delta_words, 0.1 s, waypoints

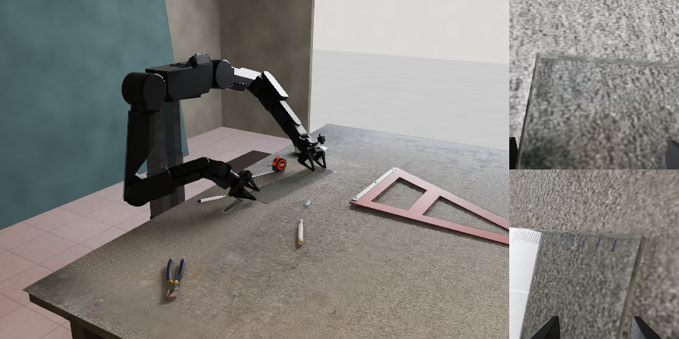R 1 762 1816, 81 57 10, -31 58 -75, 38. L 284 771 2141, 47 68 -56, -67 -14 -73, 84. Camera 791, 0 34 94, 100 0 0

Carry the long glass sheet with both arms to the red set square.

R left 6 down 13 away 2 tipaway 1 cw 1 tipleft 1 close 1 L right 3 down 10 away 6 tipright 1 open 1
